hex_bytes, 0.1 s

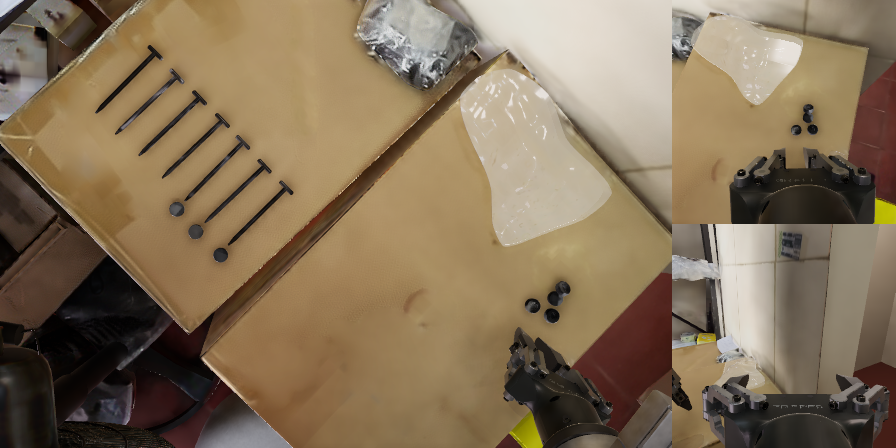R 482 524 -184, -25 25 93, 97 0 26, 102. L 274 637 -151, 16 94 30, 88 1 -48, 22. Camera 729, 12 99 -6, 99 -12 0

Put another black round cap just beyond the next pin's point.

8008008008008008000008007EF800800800800C76
